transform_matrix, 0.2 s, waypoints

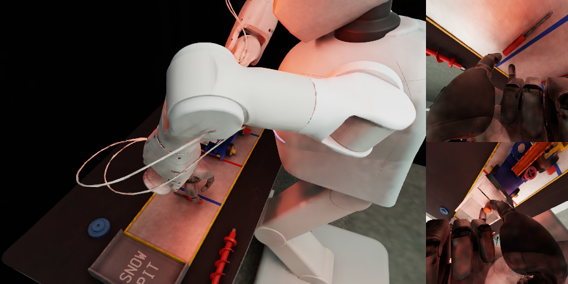R 361 -16 190, 42 4 -91, -17 -98 -12, 14, tips -49 -81 194, -46 -104 195, -28 -77 96, -8 -81 90, 9 -89 81. L 325 202 53, 8 0 -100, -6 -100 0, 25, tips -52 76 194, -50 109 194, -29 79 95, -10 81 92, 9 87 82. Camera 94 682 765, 27 -68 -68, -93 -36 0
right matrix: 0.891 -0.169 0.422 0.361 -0.203 -0.978 0.038 -0.016 0.406 -0.119 -0.906 0.190; gripper: 0.014; thumb: -0.049 -0.081 0.194; index: -0.046 -0.104 0.195; middle: -0.028 -0.077 0.096; ring: -0.008 -0.081 0.090; little: 0.009 -0.089 0.081
left matrix: 0.995 -0.056 0.081 0.325 -0.056 -0.998 -0.002 0.202 0.081 -0.003 -0.997 0.053; gripper: 0.025; thumb: -0.052 0.076 0.194; index: -0.050 0.109 0.194; middle: -0.029 0.079 0.095; ring: -0.010 0.081 0.092; little: 0.009 0.087 0.082

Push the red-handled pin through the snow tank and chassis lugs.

right matrix: 0.856 -0.075 0.512 0.348 -0.070 -0.997 -0.028 -0.049 0.513 -0.012 -0.859 0.160; gripper: 0.000; index: -0.046 -0.103 0.195
left matrix: 0.995 -0.056 0.081 0.325 -0.057 -0.998 -0.001 0.202 0.081 -0.004 -0.997 0.053; gripper: 0.028; little: 0.009 0.088 0.082
